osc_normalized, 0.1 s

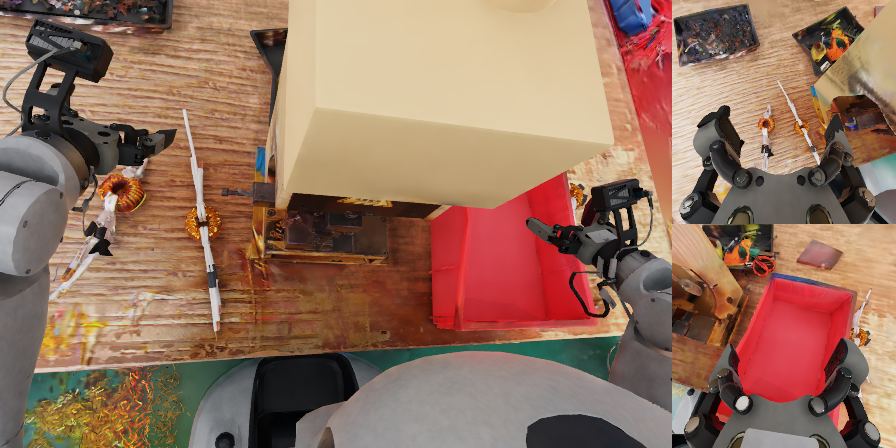R 348 -352 251, 78 19 -60, 24 -97 0, 121. L 439 337 335, 72 -23 -65, -28 -96 2, 115. Camera 151 196 880, 26 -22 -94, -6 -97 22

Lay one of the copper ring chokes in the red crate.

[0.000, 0.000, 0.000, 0.000, 0.000, 0.000, -1.00, -0.020, -0.001, -0.083, 0.005, 0.038, -0.005, -0.91]
